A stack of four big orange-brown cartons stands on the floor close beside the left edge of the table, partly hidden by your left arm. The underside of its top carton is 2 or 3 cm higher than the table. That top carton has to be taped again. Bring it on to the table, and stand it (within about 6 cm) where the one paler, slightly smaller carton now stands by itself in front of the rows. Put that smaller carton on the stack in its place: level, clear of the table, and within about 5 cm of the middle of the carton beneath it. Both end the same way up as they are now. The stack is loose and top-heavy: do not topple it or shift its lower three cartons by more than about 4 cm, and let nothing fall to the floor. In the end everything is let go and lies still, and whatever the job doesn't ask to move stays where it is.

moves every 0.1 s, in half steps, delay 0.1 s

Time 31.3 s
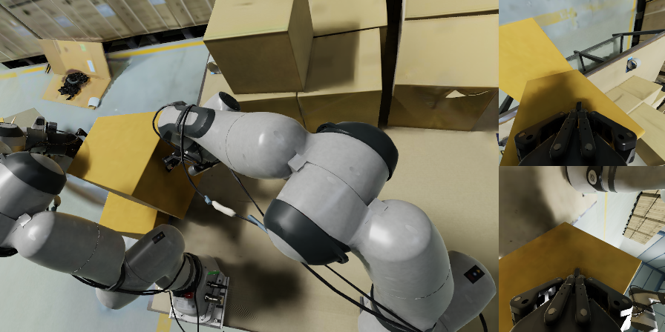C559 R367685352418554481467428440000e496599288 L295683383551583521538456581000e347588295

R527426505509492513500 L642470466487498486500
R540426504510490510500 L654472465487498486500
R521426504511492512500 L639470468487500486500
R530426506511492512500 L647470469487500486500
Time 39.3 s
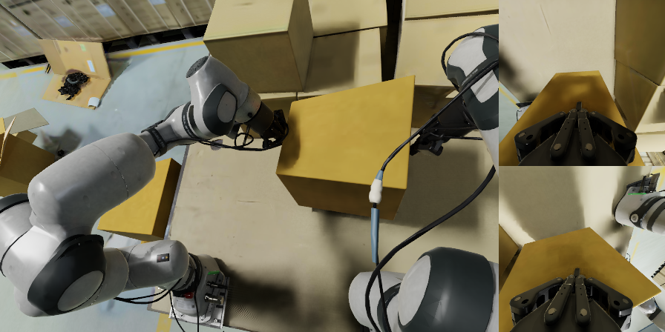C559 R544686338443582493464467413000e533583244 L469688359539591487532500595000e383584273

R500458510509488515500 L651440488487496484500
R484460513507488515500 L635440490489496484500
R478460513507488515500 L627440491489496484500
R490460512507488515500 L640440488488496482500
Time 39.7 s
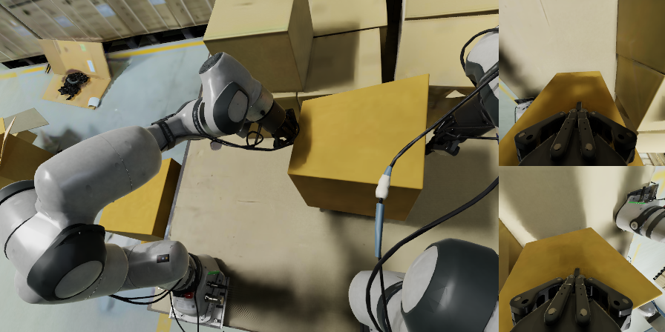C559 R551686337445583494463469412000e534583245 L476688358538591485532502595000e383584279

R480460512507488517500 L631438490489496484500
R500460510507488515500 L650438486487496484500
R486460511507488517500 L637438489488496482500
R502460510509486515500 L653436488486494482500
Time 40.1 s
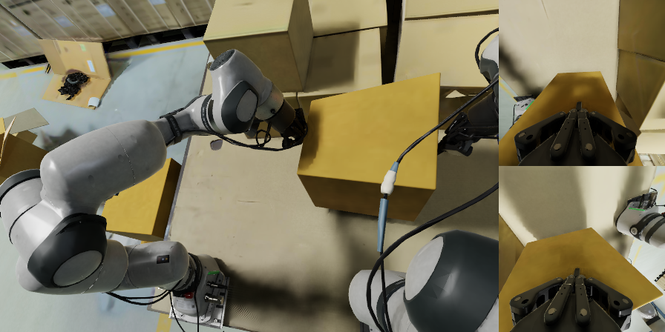C559 R558686336446584494463470412000e535583247 L482688357537592484532503595000e383584284

R484460513507486517500 L637438491488494482500
R476460513507488517500 L629436491488494482500
R488474513507488517500 L637450491486494482500
R502490510509486515500 L649464489486494482500
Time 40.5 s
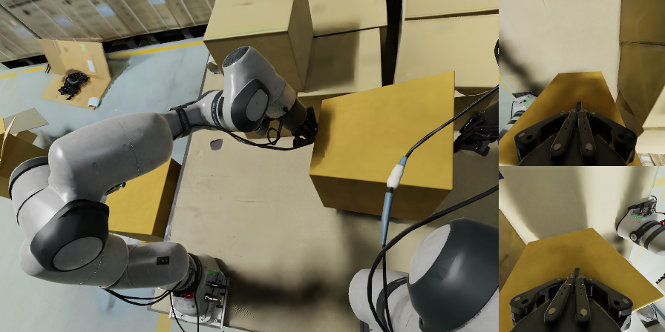C559 R564686335446584495464472411000e536583249 L489688356537592483532505595000e384586290

R494488511507486515500 L640462488486494482500
R498492513509488515500 L642466488486494480500
R485512519509488515500 L623486494486492480500
R478534521509490515500 L610506499488492480500
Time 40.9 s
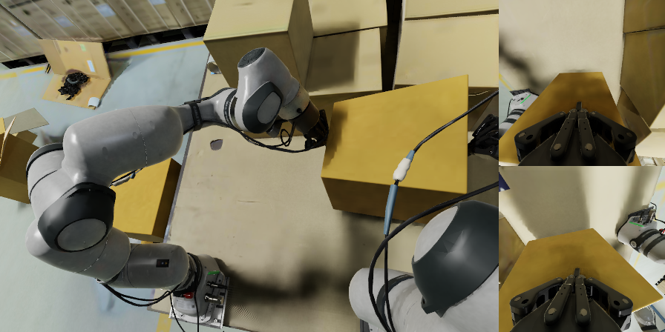C559 R571689333447584495465473411000e537583252 L496692355536591481533506594000e385587297

R466528523507490515500 L598498501488492482500
R458532525507490515500 L586502503491492484500
R452532526509492516500 L576502505493492485500
R466530523511494516500 L555504511495492485500
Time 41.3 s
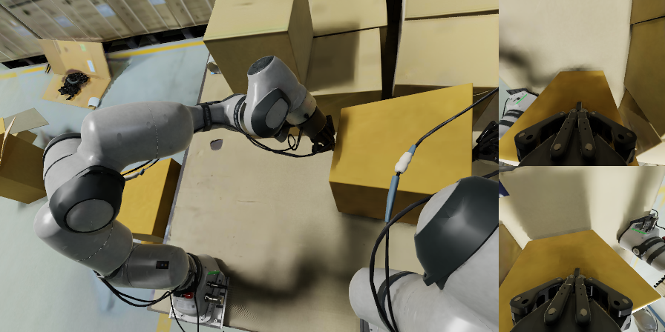C559 R575698332448585493466472410000e539584258 L499700354538590479533508594000e386590304

R475524519512496518500 L536504515495492487500
R475510519512496518500 L531494514495494487500
R489508514511496516500 L516496517496494489500
R500510510509496515500 L504500520496494489500
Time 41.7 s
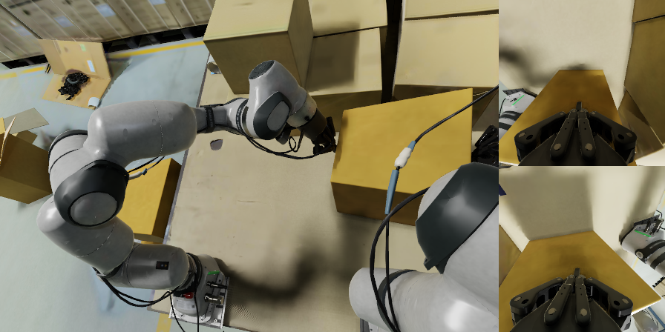C559 R575702332446584494467472410000e540584261 L499703355539589479532508594000e386591307

R507508507509496513500 L496502521496494491500
R515504505506496511500 L488498523494494491500
R518498509508496511500 L486494523495494493500
R518494511508494511500 L488488523496494493500
